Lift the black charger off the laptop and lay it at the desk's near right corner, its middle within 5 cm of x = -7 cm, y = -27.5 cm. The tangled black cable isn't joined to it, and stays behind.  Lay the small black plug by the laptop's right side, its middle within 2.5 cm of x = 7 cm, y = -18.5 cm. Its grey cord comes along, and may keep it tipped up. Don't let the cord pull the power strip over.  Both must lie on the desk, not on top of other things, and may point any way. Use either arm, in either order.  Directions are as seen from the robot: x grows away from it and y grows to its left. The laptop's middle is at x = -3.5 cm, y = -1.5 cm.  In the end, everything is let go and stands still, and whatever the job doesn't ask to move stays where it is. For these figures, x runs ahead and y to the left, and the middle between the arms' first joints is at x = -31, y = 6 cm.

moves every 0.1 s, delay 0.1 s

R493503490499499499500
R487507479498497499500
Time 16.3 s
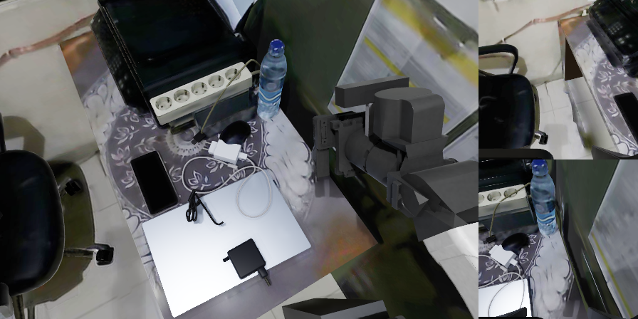C566 R543627312484566573598500521074 L398619275479562575596500527074

R476514461495495498500
R470524446492494497500
R467533437490494495500
R467536436490495495500
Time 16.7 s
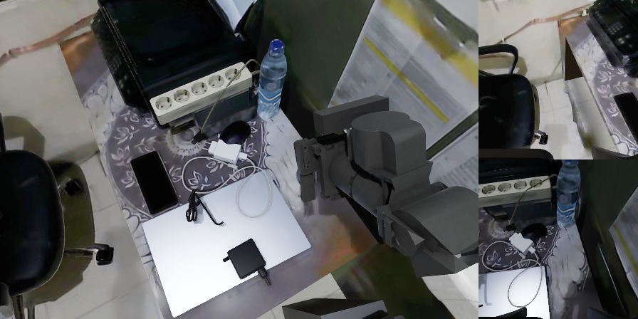C566 R533627299478568570595500531074 L398619275479562575596500527074

R469535436490497494500
R470534437491498494500
R470533438492499494500
R471533439492500494500
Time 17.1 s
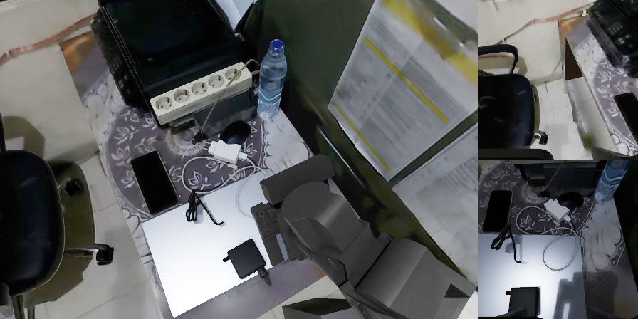C566 R519635276472575560590499544074 L398619275479562575596500527074

R475536451493501495500
R478541462494503494500
R488549484496505494500
R494551500498505495500
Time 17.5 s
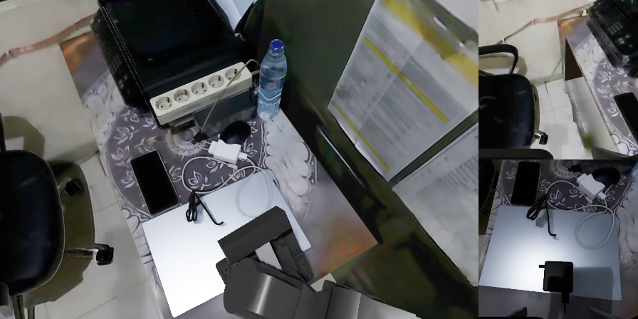C566 R506644259469579553587501550074 L398619275479562575596500527074

R503549509499504494500
R508546510498502493500
R511535507498502493500
R512526501498500492500
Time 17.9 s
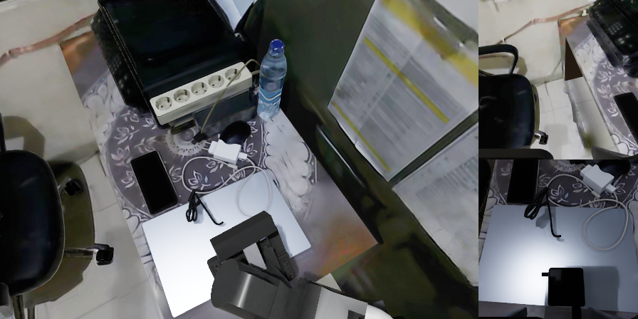C566 R504653262470578554589501546074 L398619275479562575596500527074

R509519497498499493500
R508517497498499493500
R508517497498499493500
R508516497498499494500
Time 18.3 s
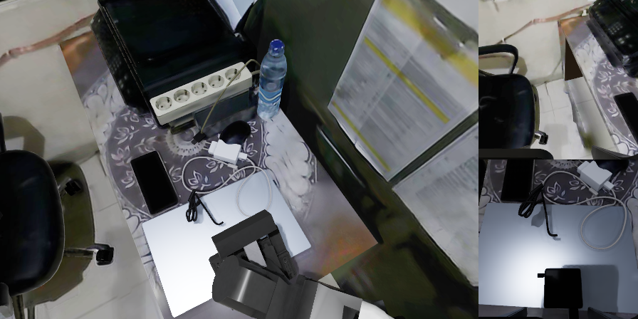C566 R505655263472579554589500546074 L398619275479562575596500527074

R508514498498499495500
R505509498499499497500
R502504499
hold
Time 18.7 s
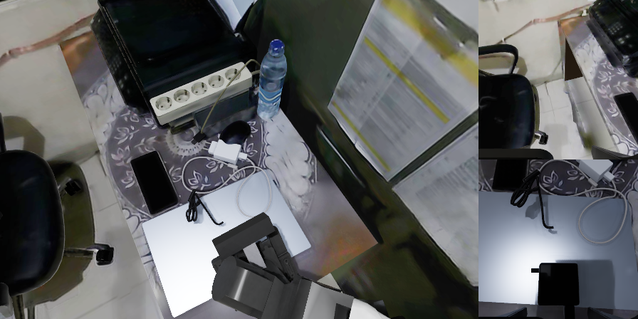C566 R507658262475581553589497546074 L398619275479562575596500527074

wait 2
R500507502
R499513505
R500516505
R501515504
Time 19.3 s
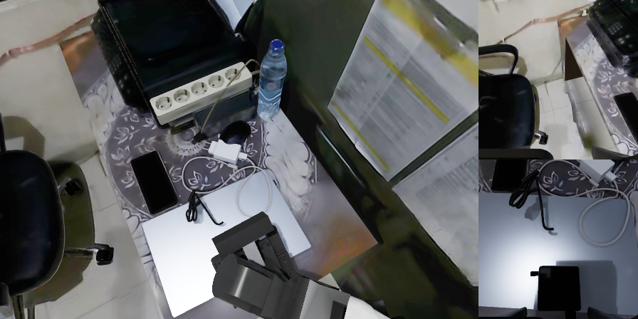C566 R506661263475581553589497546074 L398619275479562575596500527074

R500512503
R499510503
R499511503
R499512503
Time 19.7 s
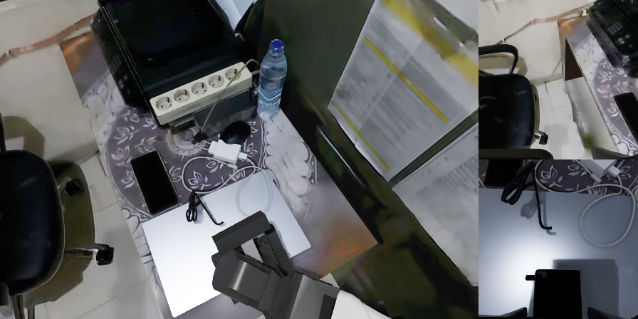C566 R506665265475581553589497546074 L398619275479562575596500527074

R499514503
R499515504
R500512503
R501509502
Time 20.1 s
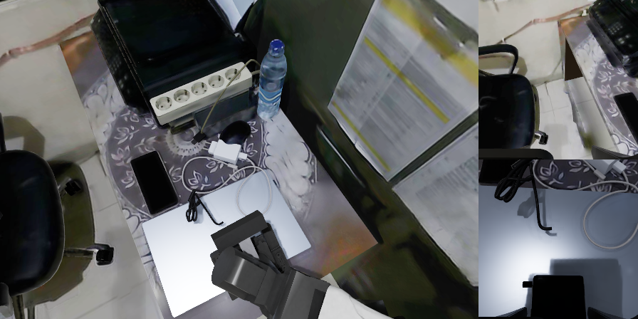C566 R505670266475581553589497546074 L398619275479562575596500527074

R500504501
R499502501
R500501500500500500466
R500501500500500500466
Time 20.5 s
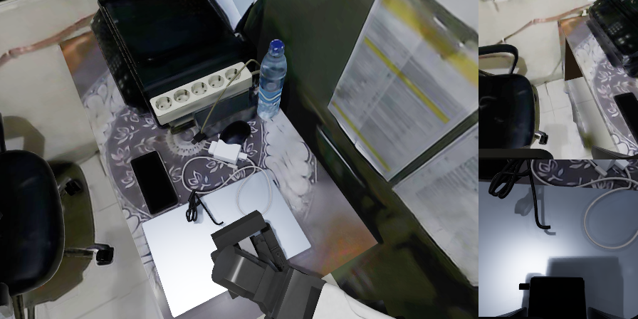C566 R505672266475581553588497547062 L398619275479562575596500527074

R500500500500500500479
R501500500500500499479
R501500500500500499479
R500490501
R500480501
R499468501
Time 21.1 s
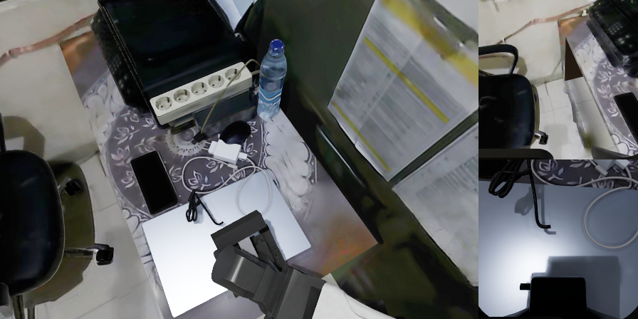C566 R506672266477582552588496547061 L398619275479562575596500527074

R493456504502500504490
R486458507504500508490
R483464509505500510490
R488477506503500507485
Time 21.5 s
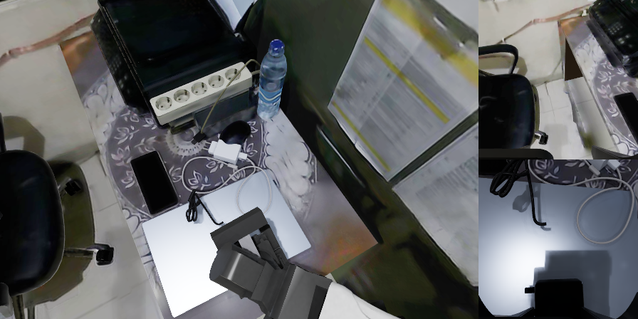C566 R507665265479584551588493547044 L398619275479562575596500527074

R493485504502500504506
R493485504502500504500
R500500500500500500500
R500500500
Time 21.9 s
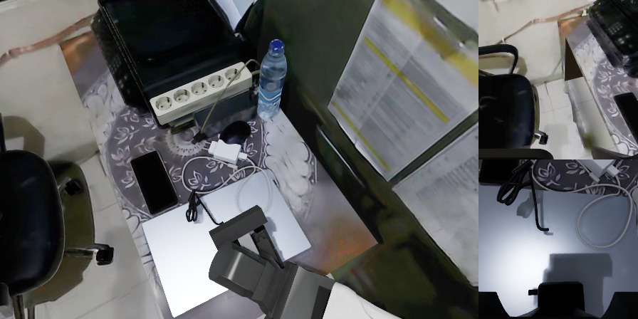C566 R506664266478583551588494547039 L398619275479562575596500527074

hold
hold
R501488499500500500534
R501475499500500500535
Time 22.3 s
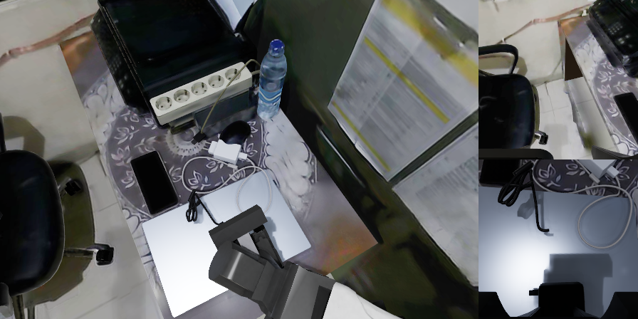C566 R507664266479583551588494547046 L398619275479562575596500527074

R504464487501500503521
R504457477503500508500
R506475476504500509500
R503494484504502509500
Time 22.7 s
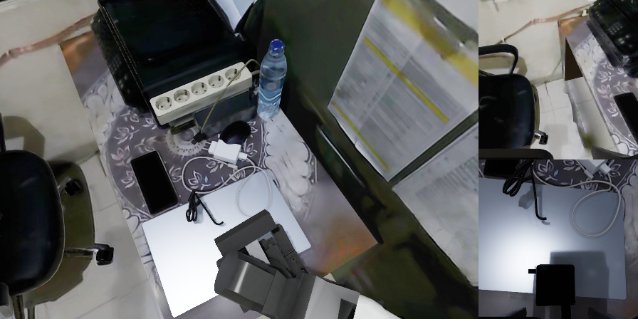C566 R511654259477583550587494550074 L398619275479562575596500527074

R503514498502503504500
R505528505501503499500
R505523505500502498500
R507516502500502497500
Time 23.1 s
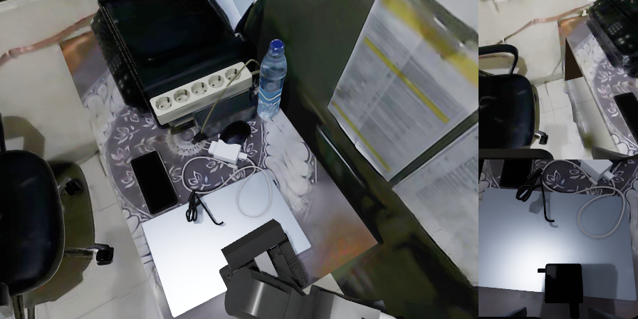C566 R510657259472580552588499548074 L398619275479562575596500527074

R506511500499501497500
R504509500
R504508500
R504508499
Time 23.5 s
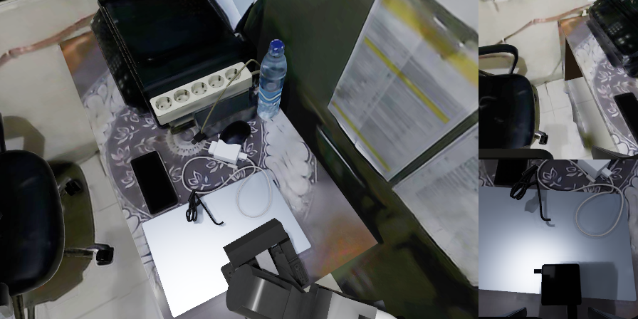C566 R510658259473581552588499548074 L398619275479562575596500527074

R504507499
R503505499
R501503500
hold
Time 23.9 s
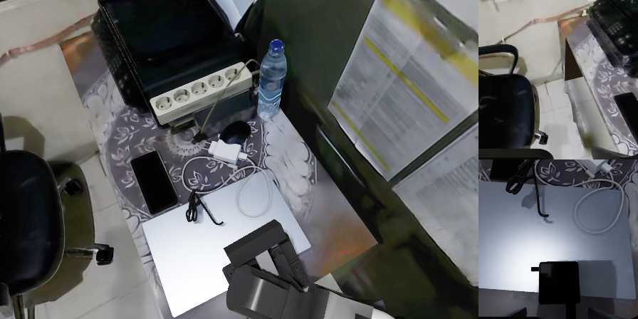C566 R511659259474582552588497548074 L398619275479562575596500527074

hold
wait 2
R500506503
R500512506
R501515506
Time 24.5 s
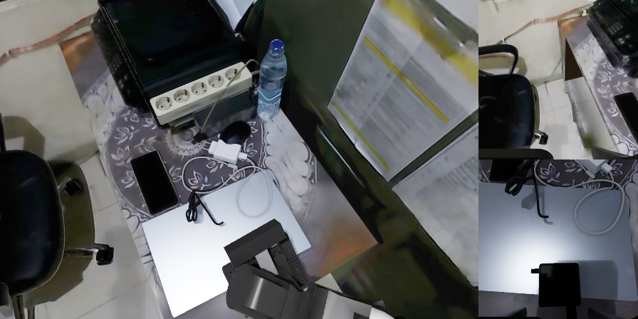C566 R511660260474581553588498547074 L398619275479562575596500527074

R501515503
R499512502
R498511501
R498511501
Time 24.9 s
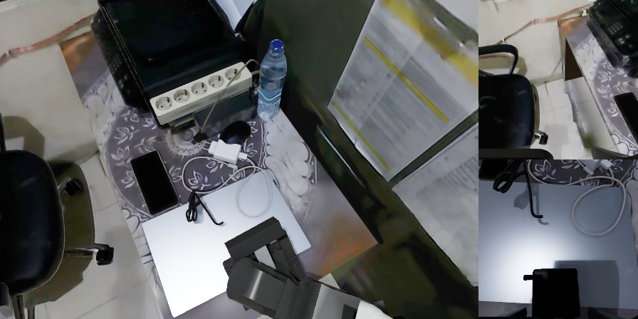C566 R511665262475581553589497546074 L398619275479562575596500527074

R498513501
R498514502
R498515502
R499512501
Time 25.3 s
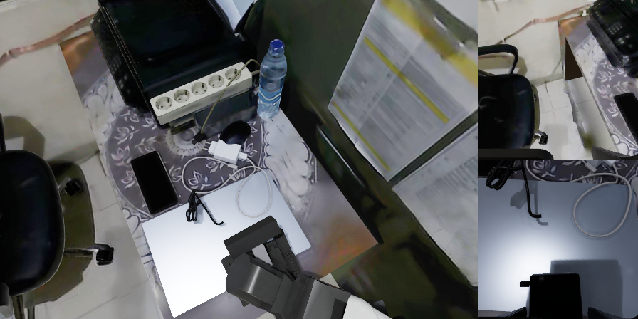C566 R510669264475581553589497546074 L398619275479562575596500527074

R499509499
R499505499
R498503499
R499502498499498500466
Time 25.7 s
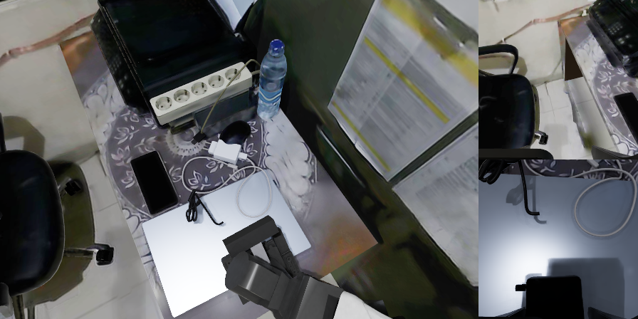C566 R510672264475581553589497546074 L398619275479562575596500527074

R499501498499498500466
R500501498499499499478
R500501498500499499479
R500501498500499500479
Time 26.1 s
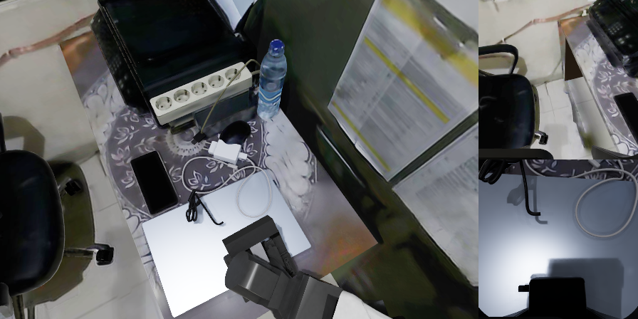C566 R510672264475581553588497547062 L398619275479562575596500527074

R500491498
R500480499
R499468499
R493457503501499503490
R485459507504499507490
R480465509505500510490
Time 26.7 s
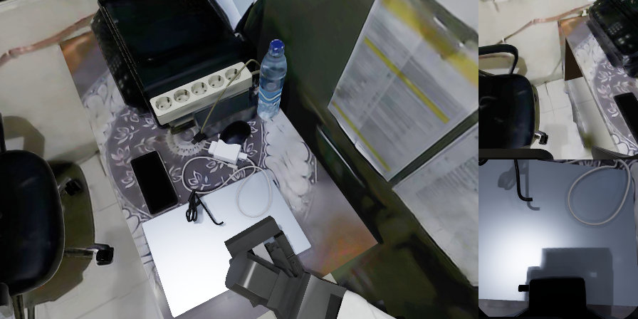C566 R513667262481585549587492548062 L398619275479562575596500527074

R486475507504500508490
R489480505503500507490
R489480505504500507490
R488480506504500507490
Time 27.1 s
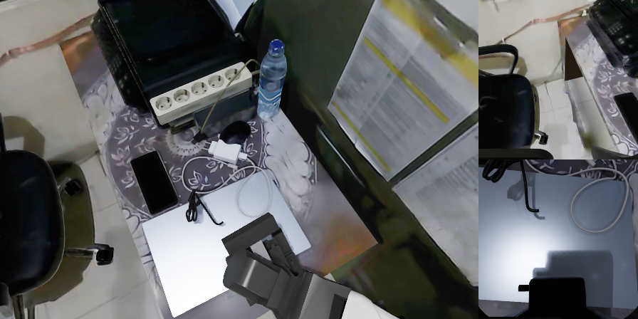C566 R512666262479585549588493548062 L398619275479562575596500527074

R490482505504500506490
R493488504502500504490
R498495502
hold
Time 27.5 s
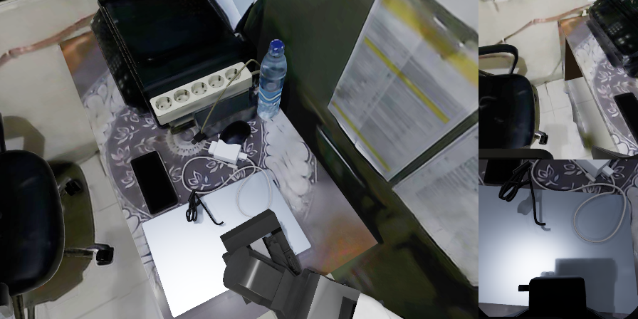C566 R510661264475582552588497548062 L398619275479562575596500527074

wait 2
R511500506500502500490
R522500512500504500490
R541502520500507499490
R555508523499508498490
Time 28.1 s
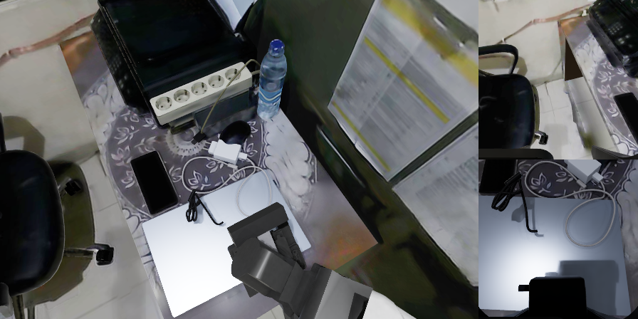C566 R514658269475579555591500542062 L398619275479562575596500527074

R567515524497508496490
R570517523496507495490
R568517522495505495490
R565517521495503497490
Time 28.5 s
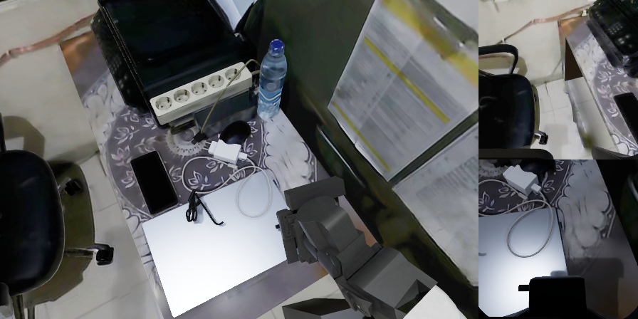C566 R535658281486579560597499525062 L398619275479562575596500527074

R555519517495501498490
R545522514495500499490
R526533505493496499490
R513541499493495500490
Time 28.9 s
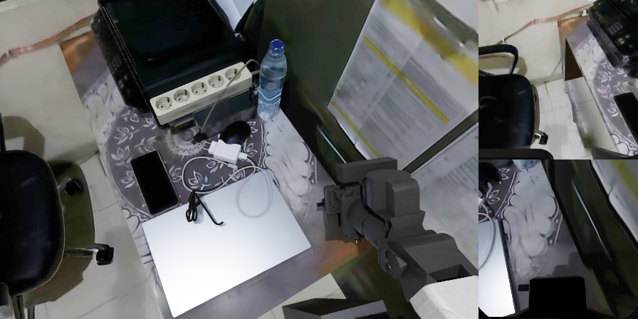C566 R555658291494578562599496514062 L398619275479562575596500527074

R502547491493494501490
R499550487492496501490
R498544486492497501490
R499537486492498501490
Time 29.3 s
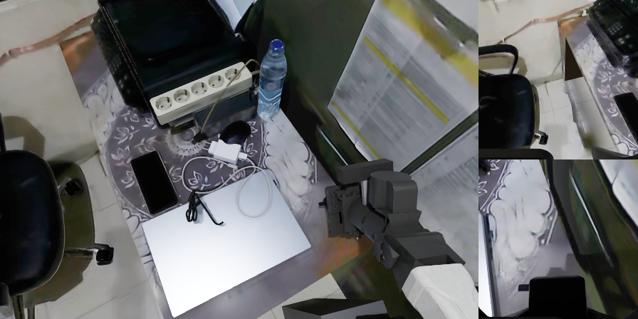C566 R557669293492578562598496517062 L398619275479562575596500527074

R499527486493499501490
R499521487494499501490
R499518487495499501490
R499518488495499501490
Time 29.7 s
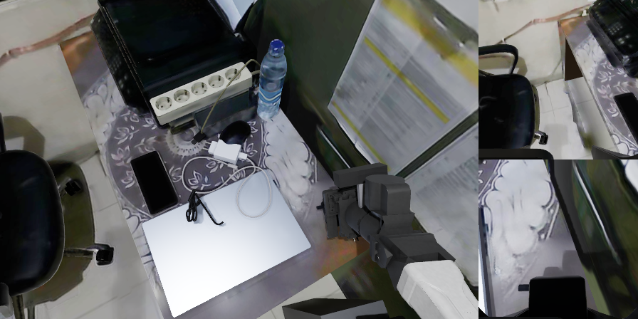C566 R557671292492579561598496518062 L398619275479562575596500527074

R499518487494499501490
R499517488494500501490
R499514490495500501490
R500509494497500501490
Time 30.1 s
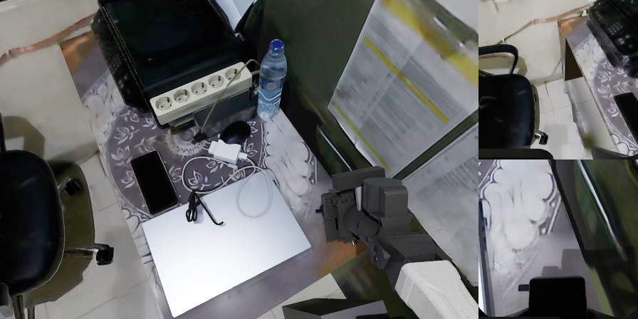C566 R557674290491581558598497519062 L398619275479562575596500527074

R500504497
R500502498
R499502498
R499502498
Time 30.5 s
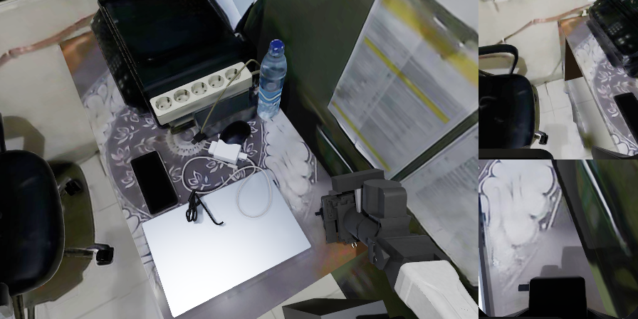C566 R557675290491581558598498519062 L398619275479562575596500527074

R500502498
R499502498
R499502498
R500502498
R500502498
R499502498
R499502498
R500502498499500500514
R500501498499500500513
R500501498499500500512
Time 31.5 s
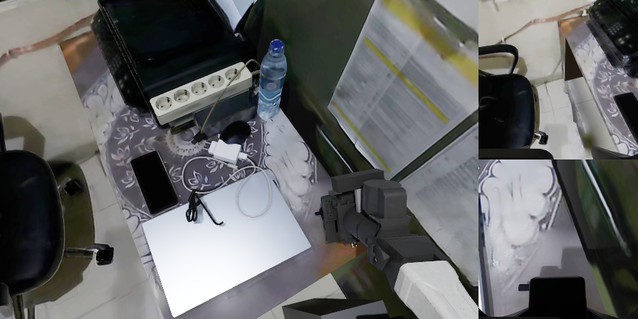C566 R557676289491582557598498519076 L398619275479562575596500527074

R500497503
R500496504
R501496504
R501496504
R500482504
R500468504
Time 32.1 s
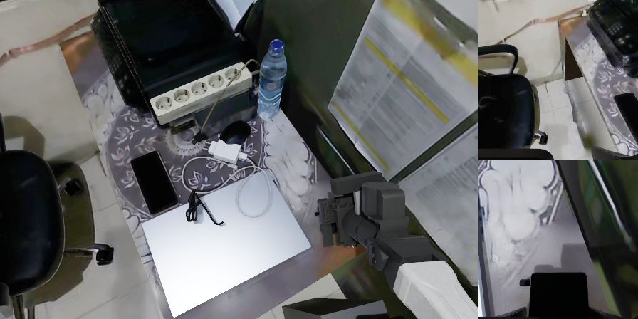C566 R557677287491584554598499519075 L398619275479562575596500527074

R500447510505501500500
R499432518509501500500
R487433524511499501487
R476441528511497502487
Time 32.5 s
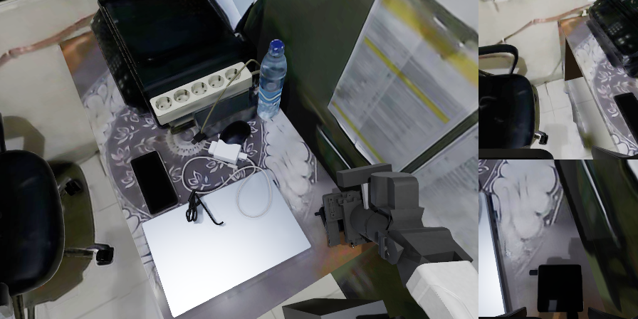C566 R557664287490584553598499519069 L398619275479562575596500527074

R456463534512493503500
R444482540513491504500
R436497541511490504500
R436501540510491504500
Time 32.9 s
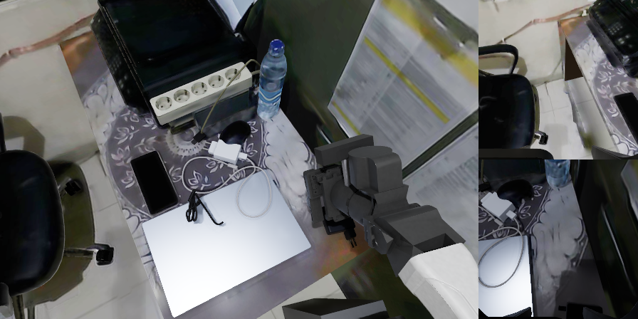C566 R538654300478575562594501533062 L398619275479562575596500527074

R435499542512492504500
R435497544513492505500
R435498543512491505500
R435499543512491504500
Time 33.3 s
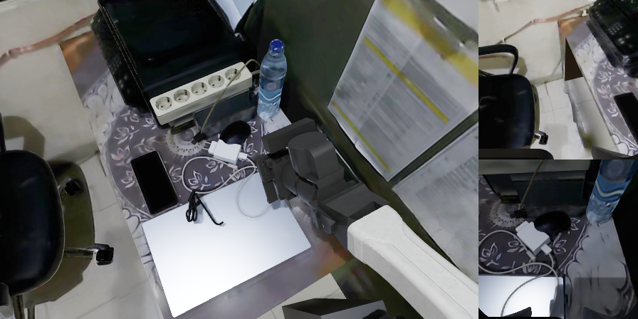C566 R517656313466566567590501544062 L398619275479562575596500527074

R435500542512490504500
R435501542512489504500
R444507539509493502500
R451513536505495500500
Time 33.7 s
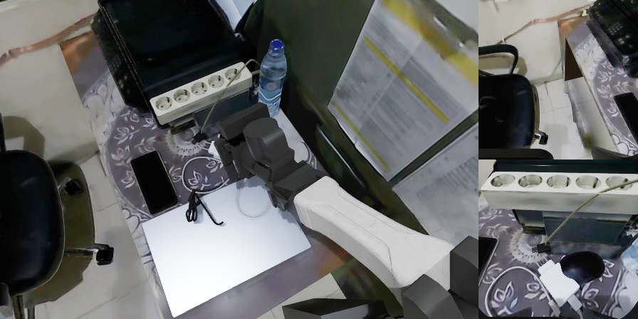C566 R496659327455556570584501554062 L398619275479562575596500527074

R461514529503498499500
R469511526504499500500
R481502518504500500500
R489496512504500500500
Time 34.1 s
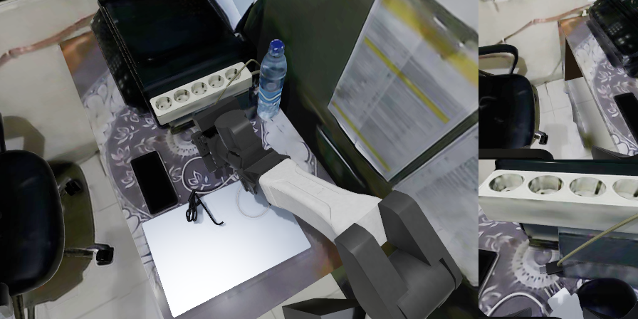C566 R484667334452555568582500557062 L398619275479562575596500527074

R494492508504501500500
R494493507503501500500
R495493506503501500500
R494493506503500500500
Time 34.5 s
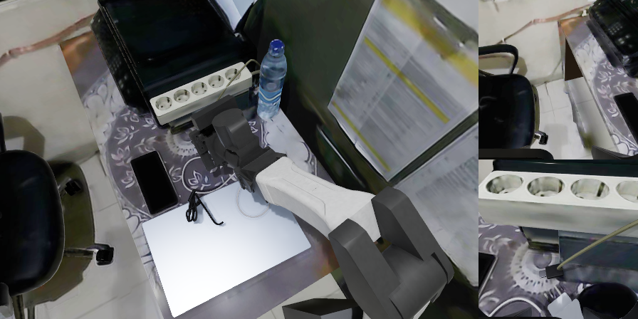C566 R483667336453555569582500557062 L398619275479562575596500527074

R496496504
R498499502
hold
hold
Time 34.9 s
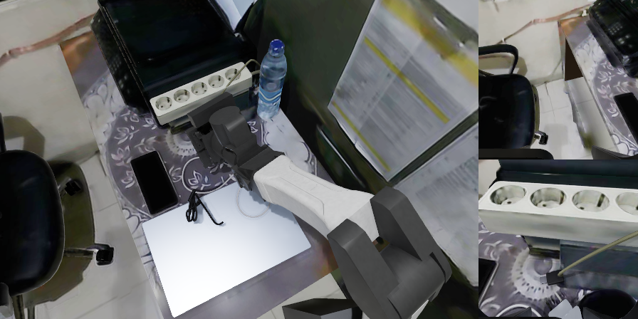C566 R482665337453553570583499556062 L398619275479562575596500527074

hold
hold
hold
R495503504
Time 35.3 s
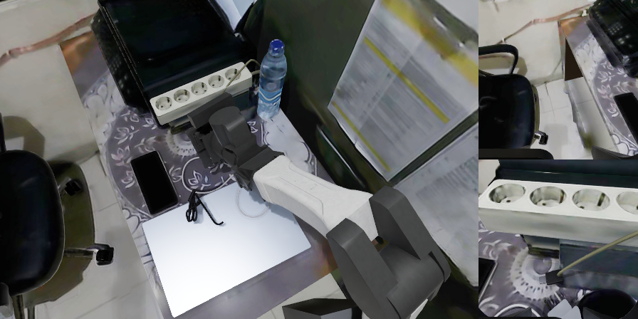C566 R482665337453553570582499557062 L398619275479562575596500527074

R490506508
R487509511
R487510511
R487513512
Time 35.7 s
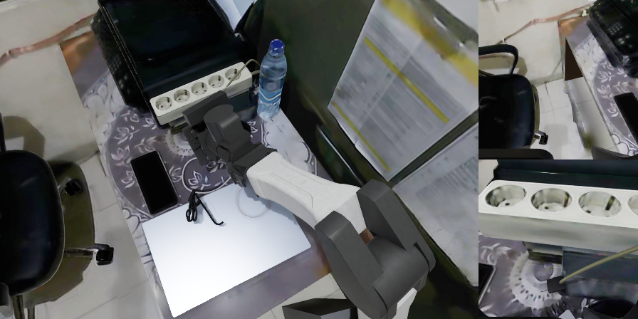C566 R478668340452553570582498557062 L398619275479562575596500527074

R486516513
R488517512
R490516510
R493512509
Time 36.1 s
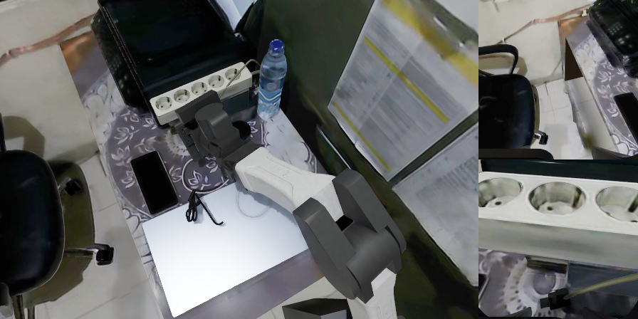C566 R474673344452553570582498557062 L398619275479562575596500527074

R494508509
R495506507
R497506505
R498506503
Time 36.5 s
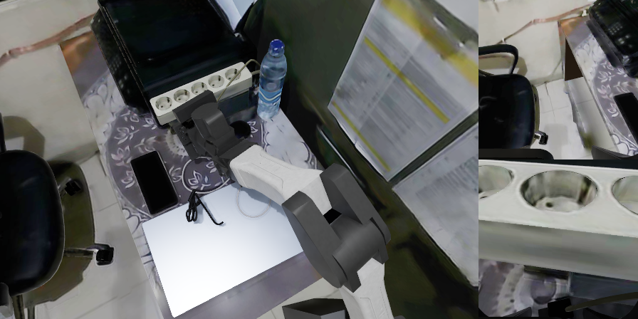C566 R472676347452553570582498557062 L398619275479562575596500527074

R499506502
R500504501499501501460
R501503500499501500460
R501504500499501500473
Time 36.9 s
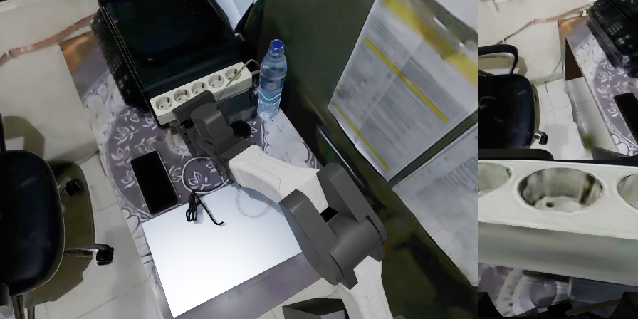C566 R471676347452553570582498557040 L398619275479562575596500527074

R501503500499501500481
R501504500499501500481
R501504499499501500481
R503493498
R504482496
R504469495
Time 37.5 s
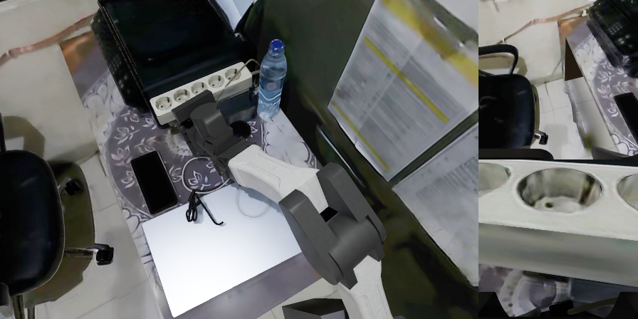C566 R472676347453553570582498557040 L398619275479562575596500527074

R505456494
R503456496502500502490
R499457501504500505490
R497459503505500505490
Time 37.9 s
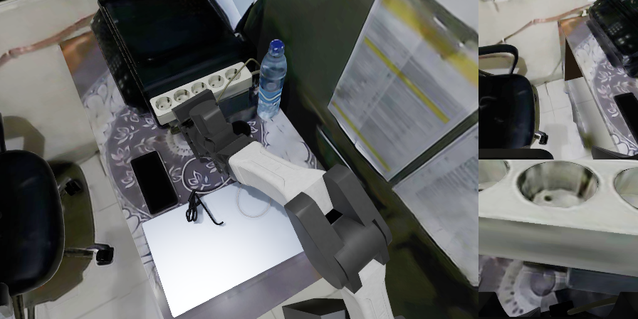C566 R474675345455559568582497557040 L398619275479562575596500527074

R497463503505500505490
R497464503505500505490
R497464503505500505490
R498467502505500505490
